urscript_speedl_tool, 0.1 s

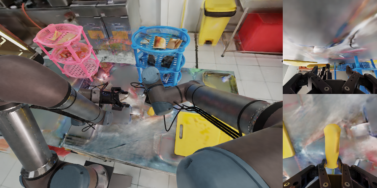R 19 704 409, 9 98 19, -90 0 43, 42. L -150 678 410, 87 47 14, -16 0 99, 88. Camera 752, -9 83 54, 99 11 0

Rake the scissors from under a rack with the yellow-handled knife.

speedl(in_tool([0.312, 0.050, -0.132, -0.01, 0.71, -0.01]), a=5) # right
rq_move(249) # right
speedl(in_tool([0.000, 0.000, 0.000, 0.00, 0.00, 0.00]), a=5) # left
rq_move(0) # left
